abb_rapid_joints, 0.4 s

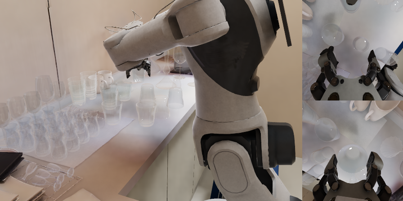R joints -137 28 120 -88 8 -18 32, 501 -376 144, 41 29 -87, 57 -82 -1, 93. L joints 14 -101 -12 -67 28 9 -63, 416 -230 146, 23 -45 -86, -90 -44 -1, 95. Camera -185 946 509, 39 -85 -35, -91 -41 -1
T_ROB_R: MoveAbsJ [-137.0,27.6,120.1,-87.6,7.5,-18.2,32.2], vmax, fine, tool0;
T_ROB_R: g_MoveTo 93.0;
T_ROB_L: MoveAbsJ [14.0,-100.6,-12.2,-66.8,28.2,9.0,-63.4], vmax, fine, tool0;
T_ROB_L: g_MoveTo 94.9;

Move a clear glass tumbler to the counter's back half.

T_ROB_R: MoveAbsJ [-141.8,31.0,121.0,-84.0,8.1,-18.8,28.7], vmax, fine, tool0;
T_ROB_R: g_MoveTo 63.0;
T_ROB_L: MoveAbsJ [14.9,-103.3,-10.6,-64.9,28.6,7.8,-62.3], vmax, fine, tool0;
T_ROB_L: g_MoveTo 94.6;
